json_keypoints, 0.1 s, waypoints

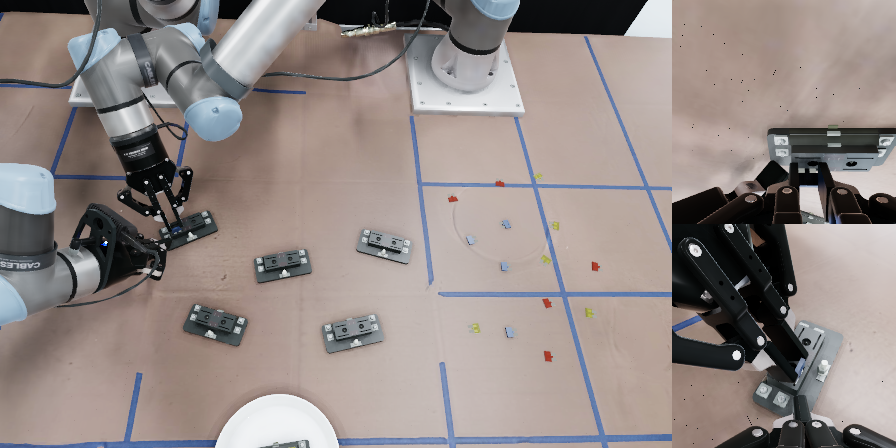R 469 -239 20, -60 42 -68, 57 82 0, 0. L 432 -227 35, 52 27 -81, -45 89 1, 16. Camera 871 14 798, -50 6 -86, 2 100 6
{"right": {"points": [541.3, -289.7, 101.6, 463.4, -247.5, 20.0, 474.8, -231.1, 20.0]}, "left": {"points": [369.7, -259.4, 131.9, 424.0, -210.4, 35.1, 440.5, -242.8, 34.8]}}

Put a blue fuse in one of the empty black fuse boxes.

{"right": {"points": [541.1, -289.7, 101.8, 463.2, -247.7, 20.1, 475.0, -231.0, 20.1]}, "left": {"points": [370.4, -259.5, 132.3, 420.8, -204.8, 35.0, 443.7, -248.4, 34.8]}}
